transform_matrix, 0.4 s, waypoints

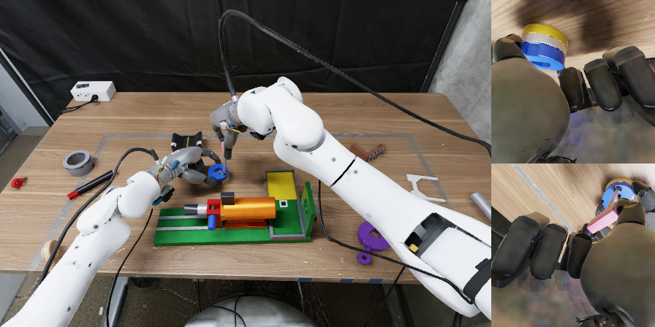R 572 69 132, 2 -11 -99, -97 -25 1, 44, tips -60 -139 229, -58 -195 228, -27 -140 130, -8 -146 122, 9 -152 116. L 574 110 23, 8 -53 -85, 99 15 0, 55, tips -65 140 220, -68 209 219, -28 152 127, -8 158 118, 9 162 111. Camera 64 4 642, 67 3 -74, 2 -100 -2
right matrix: 0.245 -0.969 0.015 0.572 -0.963 -0.246 -0.109 0.069 0.110 0.012 -0.994 0.132; gripper: 0.044; thumb: -0.060 -0.139 0.229; index: -0.058 -0.195 0.228; middle: -0.027 -0.140 0.130; ring: -0.008 -0.146 0.122; little: 0.009 -0.152 0.116
left matrix: -0.127 0.989 0.079 0.574 0.837 0.149 -0.526 0.110 -0.532 0.000 -0.847 0.023; gripper: 0.055; thumb: -0.065 0.140 0.220; index: -0.068 0.209 0.219; middle: -0.028 0.152 0.127; ring: -0.008 0.158 0.118; little: 0.009 0.162 0.111

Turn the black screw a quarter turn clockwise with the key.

right matrix: 0.061 -0.998 -0.016 0.566 -0.998 -0.061 -0.016 0.075 0.015 0.017 -1.000 0.131; gripper: 0.035; index: -0.058 -0.194 0.228
left matrix: -0.155 0.983 0.098 0.570 0.833 0.183 -0.523 0.108 -0.532 0.000 -0.847 0.022; gripper: 0.047; ring: -0.009 0.158 0.118
